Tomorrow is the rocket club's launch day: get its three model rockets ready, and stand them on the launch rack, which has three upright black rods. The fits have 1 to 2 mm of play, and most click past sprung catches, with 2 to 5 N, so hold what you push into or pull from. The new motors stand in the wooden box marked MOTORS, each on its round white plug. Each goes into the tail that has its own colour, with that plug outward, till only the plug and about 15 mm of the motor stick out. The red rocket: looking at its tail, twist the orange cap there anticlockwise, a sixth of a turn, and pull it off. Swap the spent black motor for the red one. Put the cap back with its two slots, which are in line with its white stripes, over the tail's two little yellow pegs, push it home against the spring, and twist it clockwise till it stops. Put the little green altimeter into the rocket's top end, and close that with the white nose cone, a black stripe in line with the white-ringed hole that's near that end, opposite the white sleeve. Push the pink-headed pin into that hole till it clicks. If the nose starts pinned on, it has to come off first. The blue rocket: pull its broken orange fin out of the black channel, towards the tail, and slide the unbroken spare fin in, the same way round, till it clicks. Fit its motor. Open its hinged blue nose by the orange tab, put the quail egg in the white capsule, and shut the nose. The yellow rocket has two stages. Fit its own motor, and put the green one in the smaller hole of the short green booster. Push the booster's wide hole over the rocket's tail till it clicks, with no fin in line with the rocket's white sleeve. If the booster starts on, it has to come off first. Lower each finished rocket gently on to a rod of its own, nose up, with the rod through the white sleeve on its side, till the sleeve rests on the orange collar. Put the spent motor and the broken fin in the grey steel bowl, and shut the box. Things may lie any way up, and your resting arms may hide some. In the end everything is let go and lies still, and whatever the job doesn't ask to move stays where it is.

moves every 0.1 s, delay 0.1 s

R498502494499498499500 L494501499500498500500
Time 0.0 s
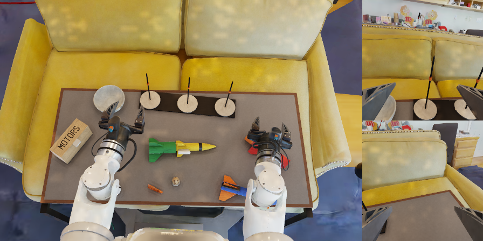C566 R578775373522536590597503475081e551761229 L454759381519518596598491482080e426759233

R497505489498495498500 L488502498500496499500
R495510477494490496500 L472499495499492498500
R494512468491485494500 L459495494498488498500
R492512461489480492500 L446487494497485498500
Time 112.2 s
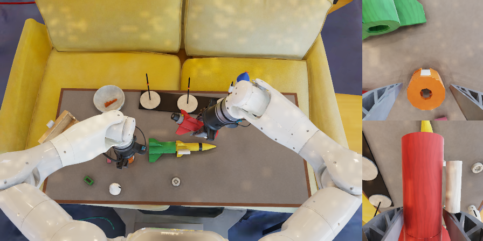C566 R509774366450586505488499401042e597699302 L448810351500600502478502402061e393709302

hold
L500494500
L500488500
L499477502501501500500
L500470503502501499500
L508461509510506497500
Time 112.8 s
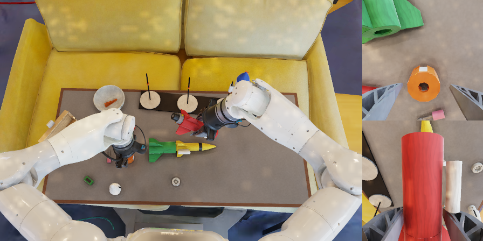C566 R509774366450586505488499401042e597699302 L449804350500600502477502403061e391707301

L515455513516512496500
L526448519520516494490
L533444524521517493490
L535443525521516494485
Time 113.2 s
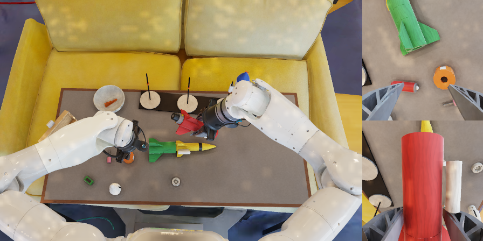C566 R509774366450586505488499401042e597699302 L457786356510597523462525411055e386701295

L536444526521516494490
R496499503501501500490 L537445526520515494490
R492497505502501501490 L535445526518513495494
R483493510504503503490 L530452523514511496500
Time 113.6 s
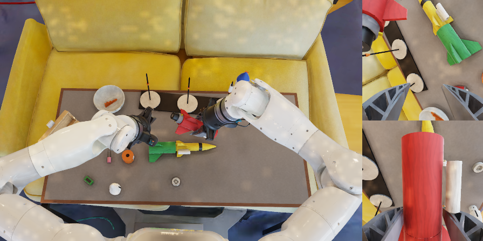C566 R509774367450586506488500401042e596699302 L473764365527586544448552432040e385698293

R478490515506506505490 L526458520511508497500e505501509
R481491511505504504490 L516471514507505498500e505503508
R488494507503502502490 L510481508505503499500
R494497504 L503492504
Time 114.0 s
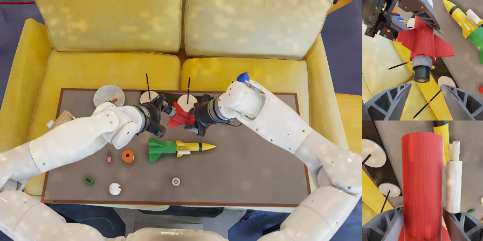C566 R502771371446583515482506402042e595701303 L482749371536578552444562446038e387698296

R498499502 L501496502
L499498502
L499498502
L499498502
L499498501
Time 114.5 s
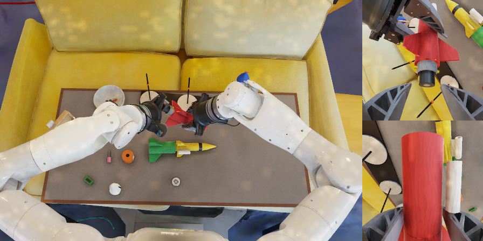C566 R500771372446583515482506402042e595702303 L483748372536577553444563447038e387698297

hold
hold
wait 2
L501503502
L502505503
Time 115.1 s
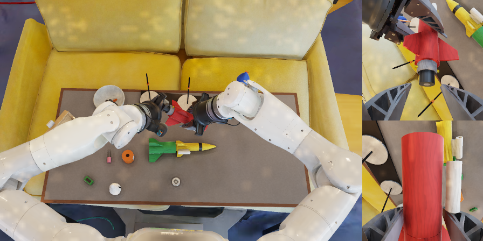C566 R501771372446583516481506402042e595702303 L483748372536577553444563447038e387698297

L503509503
L503510503
L503509503
L503508503
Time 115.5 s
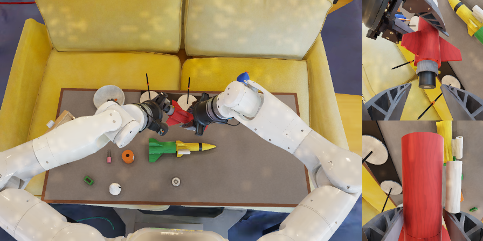C566 R501771372446583516481506402042e595702303 L484750374536577553444563447038e388698298

L502506501
L502506501
L503507503
L502506502
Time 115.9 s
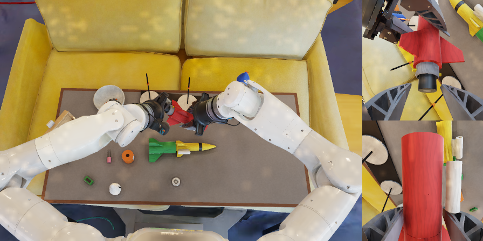C566 R501771372446583516481506402042e595702303 L485752375536577553444563447038e388699299

L501504500499500500462
L501502499499500500462
L501502498499500500476
L501502498500500500477
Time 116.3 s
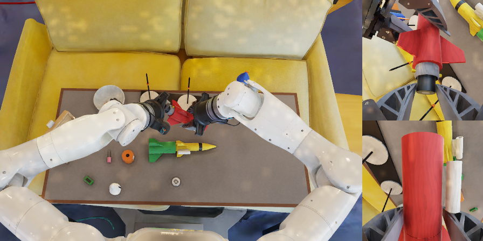C566 R501771372446583516481506402042e595702303 L485753376536577553444563447023e389699299

L501502498500500500477
L501502499
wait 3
L498499499
L495496500
L491493500
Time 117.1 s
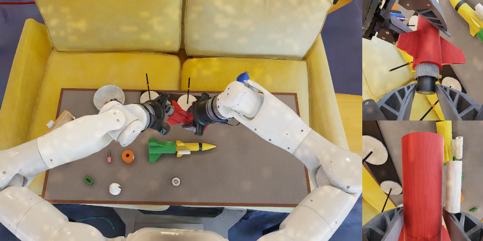C566 R501771372446583515481506402042e595702303 L485753375536577553444563447023e389699299

L489491501
L487489502
L485487502
L484487503
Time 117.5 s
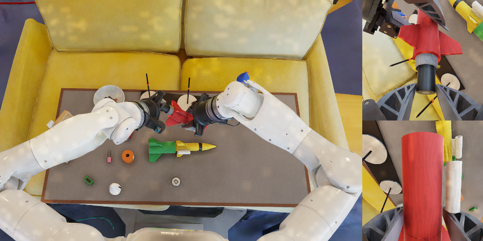C566 R500771372446583515482506402042e595702303 L481750375536577553443563447023e387698296

L485487503
L485487503
L484486503
L483489504498495499490
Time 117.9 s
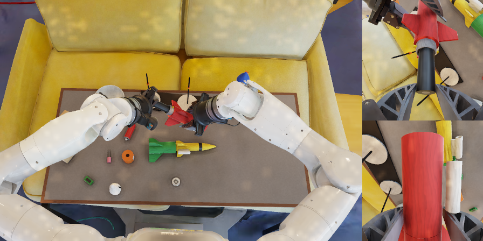C566 R500771372446583515482506402042e595702303 L476746376536577552443563447023e385697293

L482491506497491497490
L474502513495485494490
L465511518492479493490
L458525522490475492490
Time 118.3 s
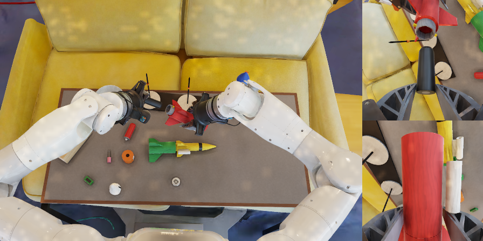C566 R501771372446583516481506402042e595702303 L467746379532579552456561434023e383696291

L456533524489473491490
L455541525488473490490
L456542526489473490490
L455545526489472491490e509520512
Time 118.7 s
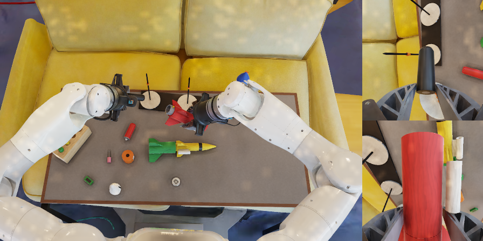C566 R501771372446583516481506402042e595702303 L450761389523584548493551414023e384700292

L457546526488473491490e512522516
L460547526488473490490
L459548527489472491490
L465546521490474492490
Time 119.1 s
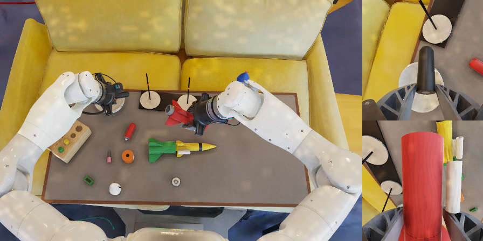C566 R501771372446583516481506402042e595702303 L434781400517590540533533412023e390708298

L472541517491476492490
L484532511494484495490
L491526506497491498490
L497519502499496499490
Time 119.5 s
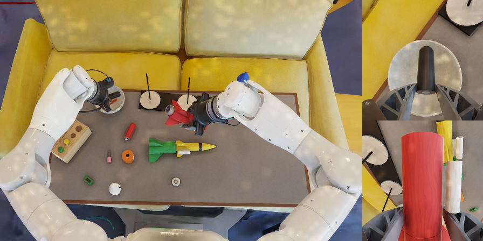C566 R501771372446583516481506402042e595702303 L425797405514593534558519421023e398715305

L498515501
L499506502
L500501502
L500498503
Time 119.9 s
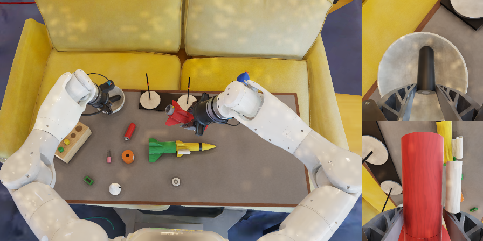C566 R501771372446583516481506402042e595702303 L425802405514593533560518422023e399717306

L500498502
L499497502
L499497502
L499498502
L499498501
L499498501
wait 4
L500500500500500500514
L500500500500500500513
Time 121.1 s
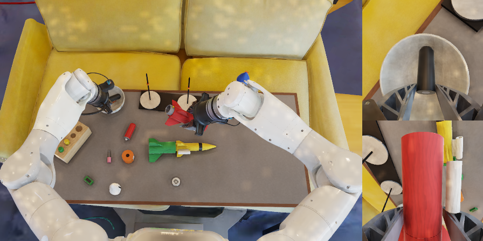C566 R501771372446583516481506402042e595702303 L425802406514593534560519423024e399717306

L500500500500500500510
hold
hold
hold
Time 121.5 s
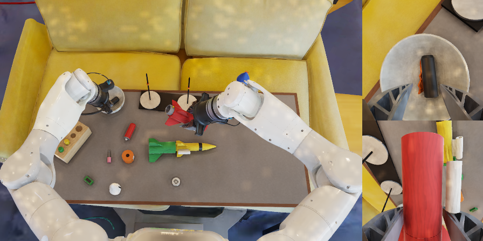C566 R501771372446583516481506402042e595702303 L425802406514593534560519423035e399717306

L500495499
L500490499
L499481498
L499475497
L500476489500498497500
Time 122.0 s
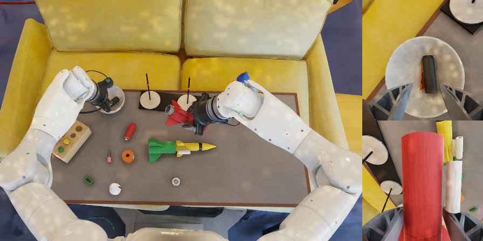C566 R501771372446583516481506402042e595702303 L425796405514593533561518423035e397715304

L502480480501496495500
L508493465502491490500
L517503454502487486500
L522514451502486485500
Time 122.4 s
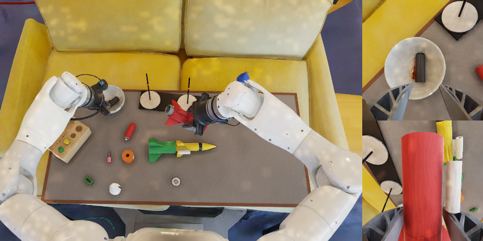C566 R501771372446583516481506402042e595702303 L426790395521590537571512430035e389715293

L524518456503485484500
L526525457503483484507
L526528459504482484507
L526526466503485487500
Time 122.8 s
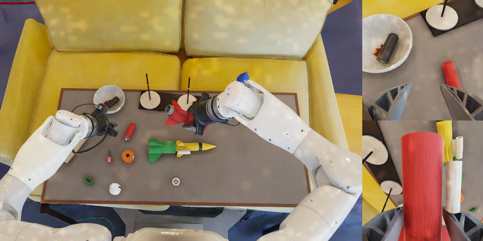C566 R501771372446583516481506402042e595702303 L435798378531582548587496450039e381718274

L522525472502487490500
L518517483502491492500
L512513488500495495500
L506505495
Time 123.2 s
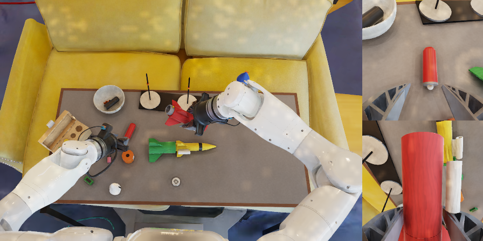C566 R501771372446583516481506402042e595702303 L442806369534576556593485465041e379718266

L504503497
L501502498
L501502499
L501502499
L501502498
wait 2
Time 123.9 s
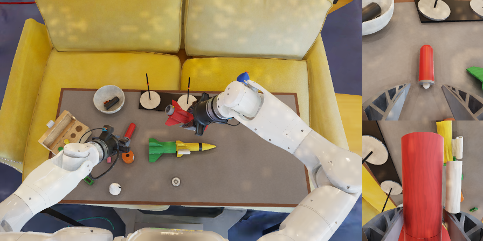C566 R501771372446583516481506402042e595702303 L443807368534575556593483466041e380719266

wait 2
L502502502
L503505504
L503507506
L503507506
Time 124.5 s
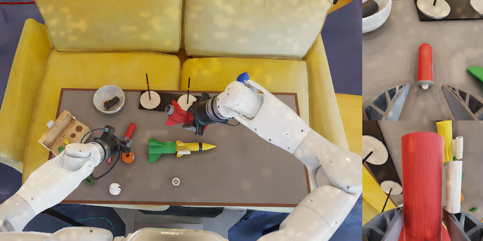C566 R501771372446583516481506402042e595702303 L444809369534575556593483466041e381721266

L503506506
L503505505
L502503504
L502503504
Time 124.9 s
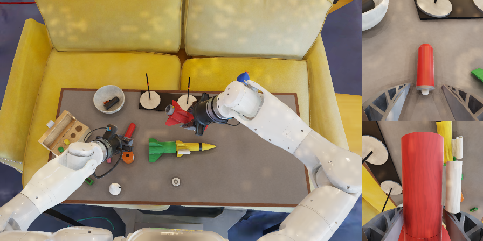C566 R501771372446583516481506402042e595702303 L446811370534575556593483466041e382724267

L501504505
L502504504
L501502502500499500460
L500500501500499500460
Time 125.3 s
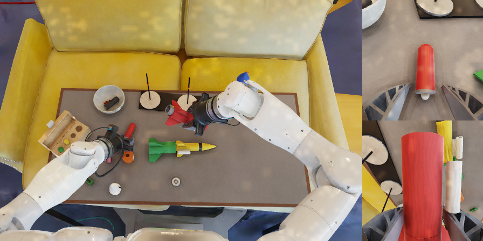C566 R501771372446583516481506402042e595702303 L446813372534575556593483467034e383726268

L501499501500500500473
L501499500500500500477
L501499500500500500477
L500499501500500500477
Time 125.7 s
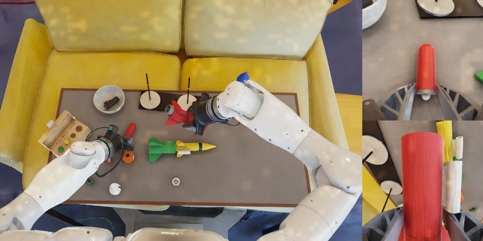C566 R501771372446583516481506402042e595702303 L446813372533575557593484467023e383727268

L500500501
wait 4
R506500498501501500490 L500494500
R511500496503502499490 L500488500
R525502493508506497490 L500480501503502502490
R535503488513509496490 L500478501505503504490
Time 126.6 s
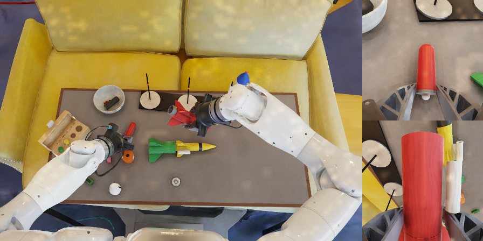C566 R505770372448583521478511403042e598702299 L446810372533575557593484467023e383725268

R539503484515510496490 L503478500509507508490
R536502482515509497490 L506480498513510512490
R525502486510506499490 L510478497516512515490
R515502490505502500490 L514475496517513516490
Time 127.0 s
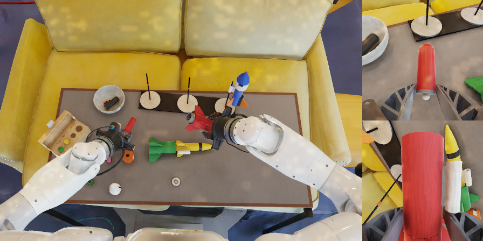C566 R520771367458579544466532411042e610702282 L447800373530570565590503456023e380720267

R507501496 L516473496518514517490
R503502498 L517473495519514517490
R500502499 L518473495519514517490
L518473495518514517490
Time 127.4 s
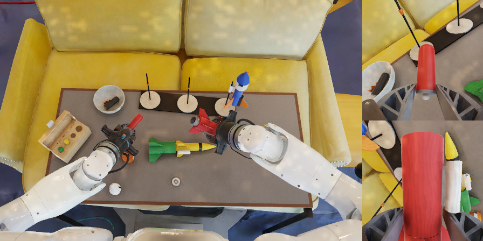C566 R522771365458577547465535413042e612702277 L453788373528555578575538446023e379716265

R500502499 L518474496518514517490
R500502499 L517473497519514518490
L517473497519514518490
L518473497519514517490
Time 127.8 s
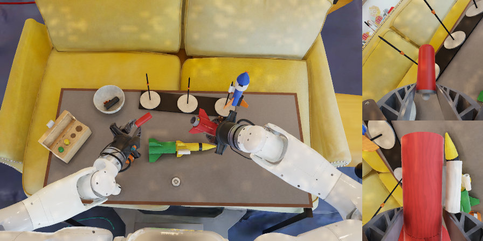C566 R523771365458577547465535413042e612702277 L460776371533539586550570449023e378714265

L517474497519514517490
L517475497519513518490
L518475498519513518490e500500498
L518475498518514517490
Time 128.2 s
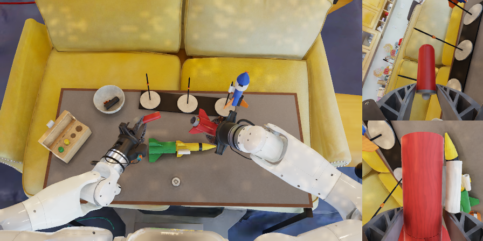C566 R522771365458577547465535413042e612702277 L467765370543522587520592467023e378713265

L518476498518514517490
L516477499519513518490
L517478498519513518490
Re500495502 L517479499519513518490
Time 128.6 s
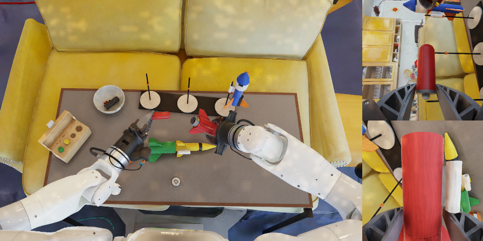C566 R522771365458577547465535413042e612702277 L475754369557510582492599494023e377712266

Re500495502 L517480499519514518490
R500498502 L516481499519514518490
L516484500520513518490
L516485501520513518490
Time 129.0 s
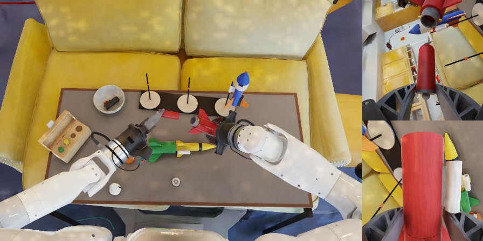C566 R522771365458578547466535413042e612701278 L483746368571503570470591527023e377711267

L515489501517512516490
L513492501515510514490
L514500500512508510490
L514504500509506507490
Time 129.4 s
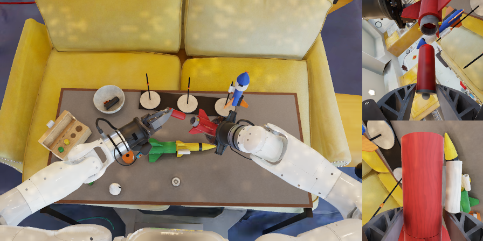C566 R522771365458578547466535413042e612701278 L489742368581503558459573554023e378713270

L513509499504503504490
L512509499
L508506499
L502502500
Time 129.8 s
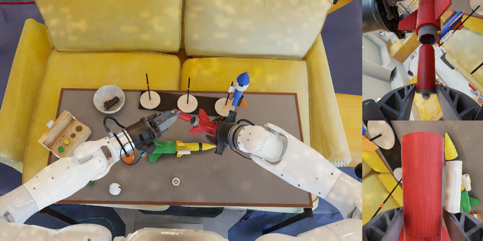C566 R522771365458578547465535413042e612701278 L494745367583503555458568560023e380717272

hold
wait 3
L502502499
L503503499
L505504499
